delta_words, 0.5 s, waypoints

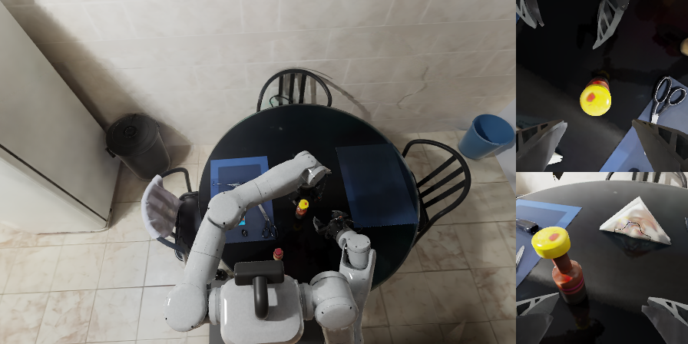R 257 1211 446, -30 59 75, 94 4 34, 79. L 162 1131 500, 4 100 0, -81 3 -59, 59. Camera 1356, -2 88 48, 100 2 0

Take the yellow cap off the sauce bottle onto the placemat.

L right 11 down 12 away 2 cw 3 tipleft 2 close 1
